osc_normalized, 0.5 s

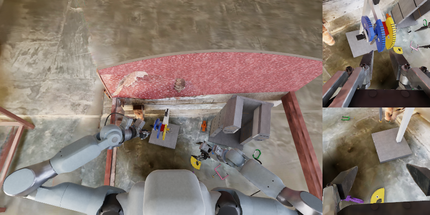R 300 -190 304, 31 60 -74, 89 -47 0, 87. L 366 98 496, 28 -51 -82, -55 -78 30, 29. Camera 53 30 1549, 40 -1 -91, -1 -100 0

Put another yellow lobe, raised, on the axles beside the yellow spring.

[-0.116, -0.139, -0.326, -0.122, 0.040, -0.060, -0.72, 0.003, -0.002, 0.007, -0.001, -0.001, 0.000, 0.43]
